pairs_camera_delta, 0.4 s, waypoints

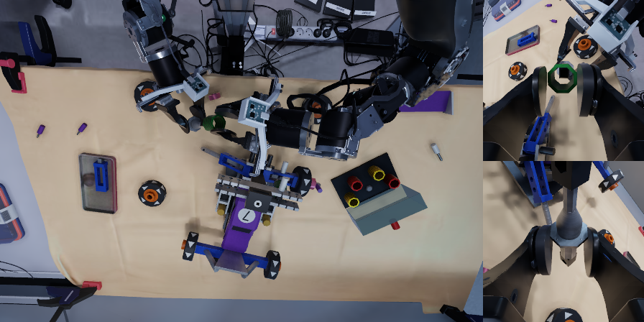R -103 -78 554, 26 77 58, -71 56 -42, 30. L -39 -66 461, -92 -18 36, 20 -98 4, 27. Camera 679, -2 34 -94

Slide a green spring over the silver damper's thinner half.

R: position x=+0 y=+0 z=+0 grip=-30 | L: position x=-5 y=-1 z=+7 rotation rx=+0.3 ry=+0.2 rz=+0.2 grip=-27
